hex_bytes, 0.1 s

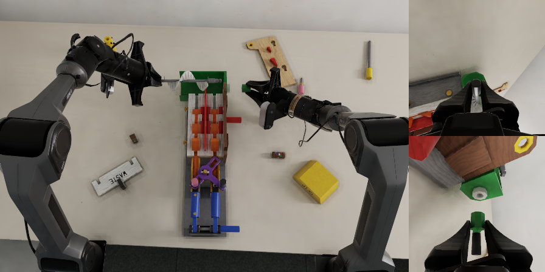R 125 781 465, -75 33 57, -1 -87 49, 22. L -136 729 460, 51 83 22, 0 -26 97, 13. Camera 840, -1 93 38, 100 1 0

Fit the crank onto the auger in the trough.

7FC8007FB800800800EE8800800800800800800FFF
